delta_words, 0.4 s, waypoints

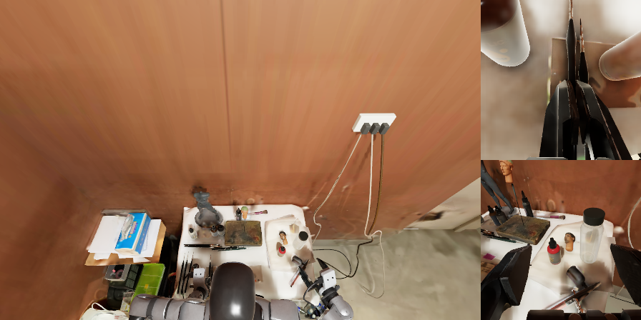R 272 902 223, -36 25 90, 93 6 36, 80. L -149 1075 206, 16 75 64, 98 -22 1, 4. Camera 1087, 0 76 65, 100 0 0

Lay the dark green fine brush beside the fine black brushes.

R tipaway 0 L right 1 down 8 near 13 tipnear 2 cw 1 open 15
